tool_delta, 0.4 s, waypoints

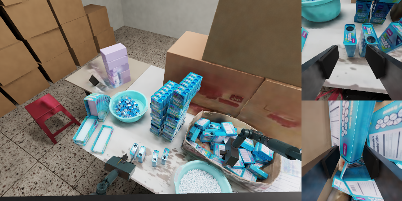R 484 984 334, -10 97 -21, 38 23 90, 41. L -142 924 337, 29 64 71, 93 0 -38, 47. Base. Camera 1047, 0 75 67, 100 0 0

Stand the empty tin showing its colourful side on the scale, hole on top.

R502494504501500504521 L500500500500500500499 B500500500
